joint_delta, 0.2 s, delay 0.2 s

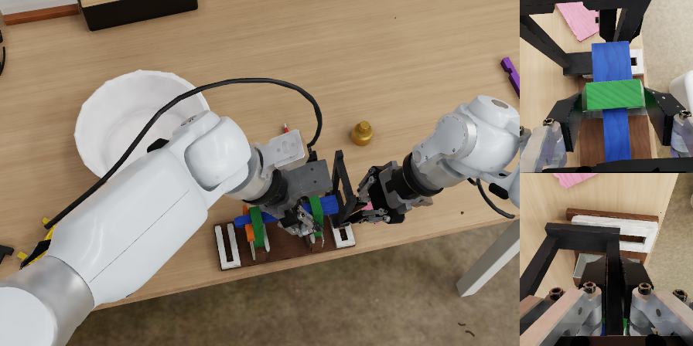R joints 26 39 -68 85 -145 22 58, 538 -152 47, 11 49 -86, -99 3 -10, 11. L joints -41 -75 91 -69 -70 23 46, 547 -103 70, -3 -51 -86, -100 5 1, 52. Camera 181 80 1010, 44 -11 -89, -24 -97 0

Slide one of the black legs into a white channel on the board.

R500486499528502506500489 L500500501504501502492459
